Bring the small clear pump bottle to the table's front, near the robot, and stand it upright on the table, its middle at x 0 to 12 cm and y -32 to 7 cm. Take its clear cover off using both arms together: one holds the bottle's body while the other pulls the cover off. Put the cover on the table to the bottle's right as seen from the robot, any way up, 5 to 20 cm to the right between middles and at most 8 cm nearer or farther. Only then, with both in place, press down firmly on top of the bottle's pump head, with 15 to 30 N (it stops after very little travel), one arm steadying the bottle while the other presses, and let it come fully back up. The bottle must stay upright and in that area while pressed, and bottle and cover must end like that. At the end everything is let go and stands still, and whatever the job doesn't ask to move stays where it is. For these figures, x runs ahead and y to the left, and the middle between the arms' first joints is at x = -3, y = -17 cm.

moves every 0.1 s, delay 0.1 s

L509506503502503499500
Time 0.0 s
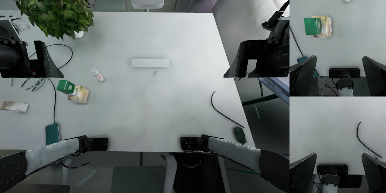C572 R589577299499588547600500501087 L413578299502588547600499498087

L518511505505506498500
L534520509509511495500
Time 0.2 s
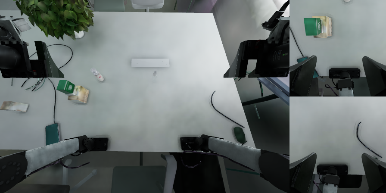C572 R589577299499588547600500501087 L415582299503589546600499495087

L547520513515515493500
L557520518520517491495
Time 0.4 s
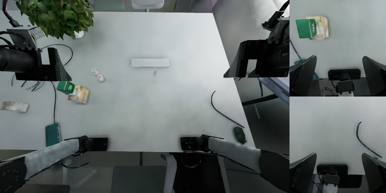C572 R589577299499588547600500501087 L423588299509587548599497486086

L560519524522517489495
L561519528523517488495
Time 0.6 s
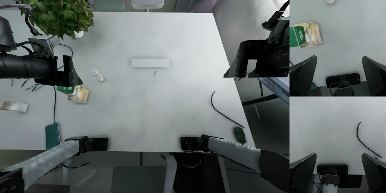C572 R589577299499588547600500501087 L429592300515584552598495479083

L561517531523517487500
L562516531524518487500
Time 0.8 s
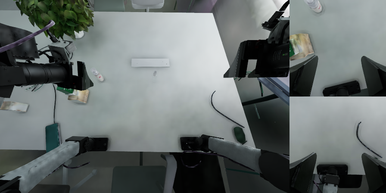C572 R589577299499588547600500501087 L438599302524580555595493469081

L563513531525518487500
L563511530525518486500
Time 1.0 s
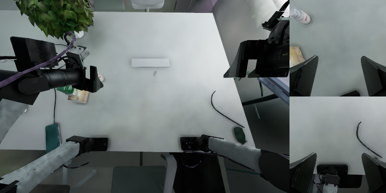C572 R589577299499588547600500501087 L449607305535573558590492457081

L563508529525518486495
L561505529524518485494
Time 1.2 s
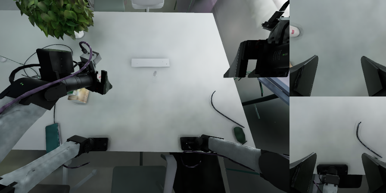C572 R589577299499588547600500501087 L458611308543567561585492448078

L561505529523518485495
L560508528522518486500
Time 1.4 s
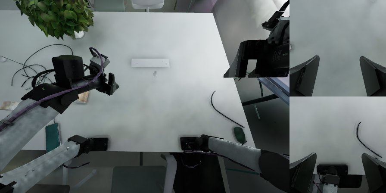C572 R589577299499588547600500501087 L464614310550561562581492442076

L561510525522518486500
L559507524522518486500
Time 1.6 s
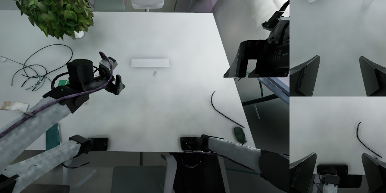C572 R589577299499588547600500501087 L472620313557555560576492435075

L556504524523519486500
L554502524523519486495
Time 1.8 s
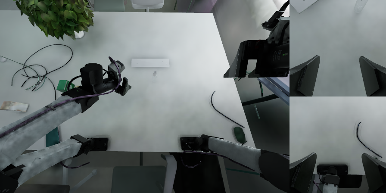C572 R589577299499588547600500501087 L480625315564549559570492429075

L554502523523519486495
L554503521521517486500
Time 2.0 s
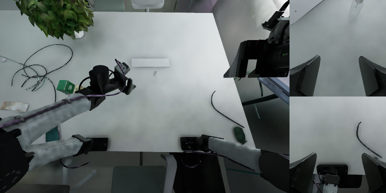C572 R589577299499588547600500501087 L486630319571542557565494424071

L552503520520514486500
L548500520518511486500
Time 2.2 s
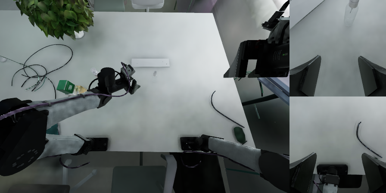C572 R589577299499588547600500501087 L494638321577537553558495419071

L545493522517510485500
L539483523517508486500
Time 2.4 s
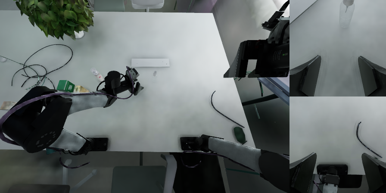C572 R589577299499588547600500501087 L498642322579533552556496417071

L533479521515507486500
L524477513511505489500
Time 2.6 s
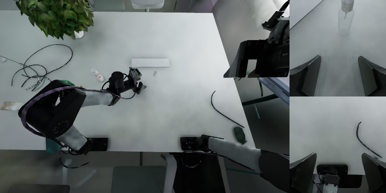C572 R589577299499588547600500501087 L503642326582526552554499416071

L518479508508504491500
L513481504506504493500
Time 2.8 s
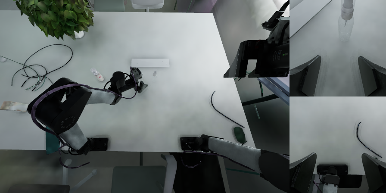C572 R589577299499588547600500501087 L503641326582523552553499415071

L512483503505504494500
L511486503504504495500
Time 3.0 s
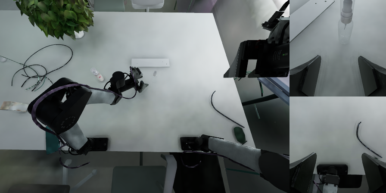C572 R589577299499588547600500501087 L504639327583521551553500415071

L510488503504503496500
L508490502503502497500
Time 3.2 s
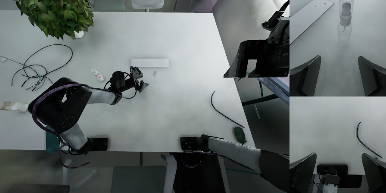C572 R589577299499588547600500501087 L505638327584519551552500415071

L506494500502502498500
L503497499
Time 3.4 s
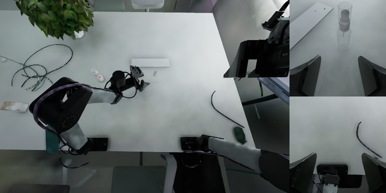C572 R589577299499588547600500501087 L506636327585517550551501414071

hold
hold
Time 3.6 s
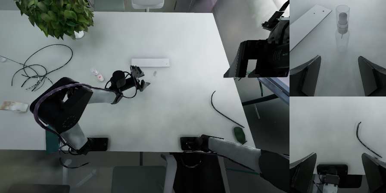C572 R589577299499588547600500501087 L507636327585516550550501414071

hold
hold
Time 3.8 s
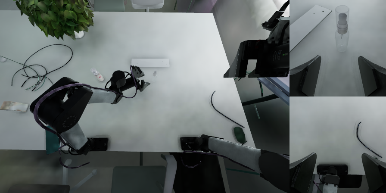C572 R589577299499588547600500501087 L507636327585516550550501413071

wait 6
L506504503
L513507505500499499500
L523510509501499498500
L529510512502499497500
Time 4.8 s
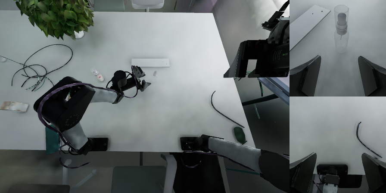C572 R589577299499588547600500501087 L510639327586517548548500412071

L529505516502498497492
L525500519502496497492
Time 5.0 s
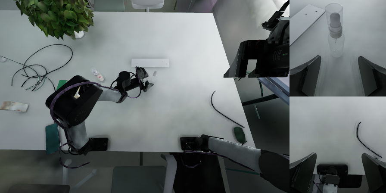C572 R589577299499588547600500501087 L516642329587516546546500411068

L518496519502495498492
L514498517501495499500
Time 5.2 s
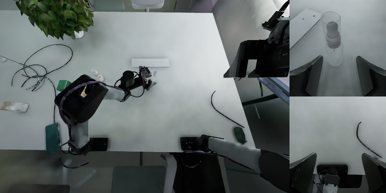C572 R589577299499588547600500501087 L521640332588512546547501412061

L506502512499495500500
L501505508498496501500
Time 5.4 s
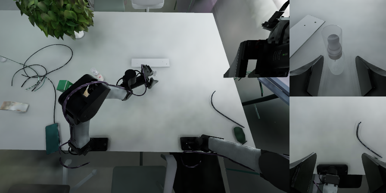C572 R589577299499588547600500501087 L522639333588511547547502412060

L497508504497496502500
L497508504497496502500
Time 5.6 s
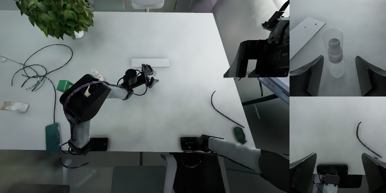C572 R589577299499588547600500501087 L522639333587511547547502412060

L497508504497496502500
L497508504497496502500
L498507503498497502500
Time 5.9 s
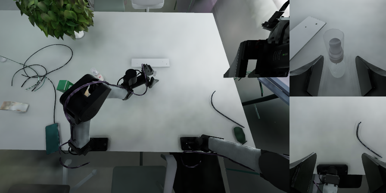C572 R589577299499588547600500501087 L522640334587512549549501413060

L499505502498498502500
L500503501
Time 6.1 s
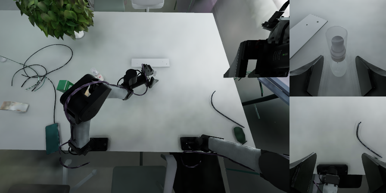C572 R589577299499588547600500501087 L522641334586513549550501413060

hold
hold
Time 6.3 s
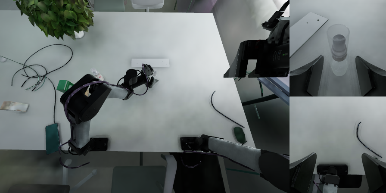C572 R589577299499588547600500501087 L522641334586514550550500414060

hold
hold
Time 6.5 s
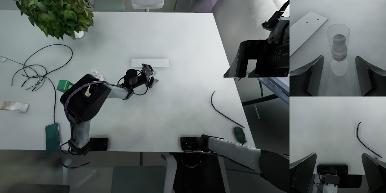C572 R589577299499588547600500501087 L522641334586514550550500414060

hold
L500498499501500499460
L500498500501500499460
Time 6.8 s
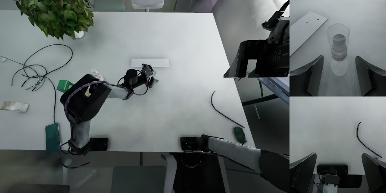C572 R589577299499588547600500501087 L522641334586514550550500414045

L500498500501500499460
L500499500501500499471
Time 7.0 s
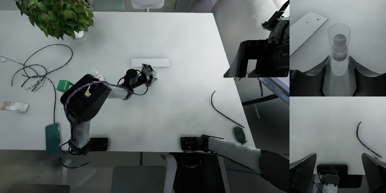C572 R589577299499588547600500501087 L522641334586514550550500414031

L500499500501500499471
L500499500501500499471
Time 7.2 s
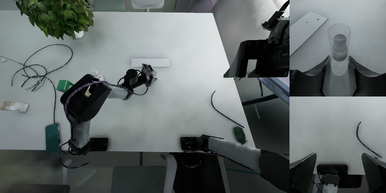C572 R589577299499588547600500501087 L522641334586514550550500414031

R495503496499502500500 L500492500
R490506493498505501500 L500486500
R483511486497509502500 L500476498
R477511481497513502500 L500465496
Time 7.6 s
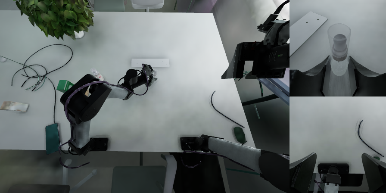C572 R585581297499591541600502498087 L522641334586515550550500414031

R475509477498517501500 L502462479
R476507477499519501500 L504460464
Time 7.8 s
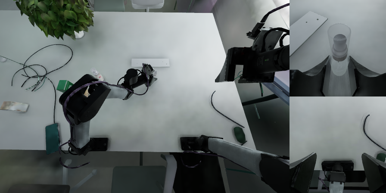C572 R580584294500592539600502494087 L522636332586514550550500413031

R478509478499521501500 L505471448
R479511478498521501500 L505483443
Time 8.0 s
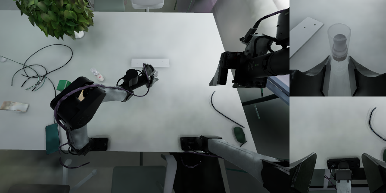C572 R577585291502593537599503488087 L524634325586515548549500413031

R479512478497522501500 L503487445
R478512477497522501500 L501482449503497498490
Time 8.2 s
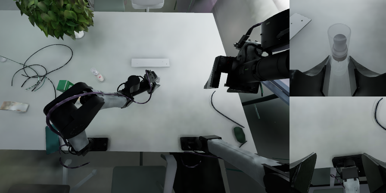C572 R571588288504594534598503479087 L526637311587520546547499412031

R479513475497522501500 L502474452505496496490
R480513473496522501500 L503470453506496494490
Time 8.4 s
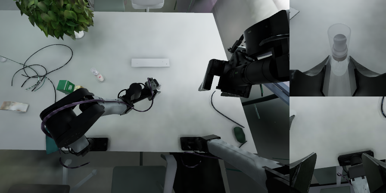C572 R567591285506595531596503472087 L527637302587521545547500411031

R481513472496522500500 L503471453506495493490
R481513472495522500500 L502474453505495493490
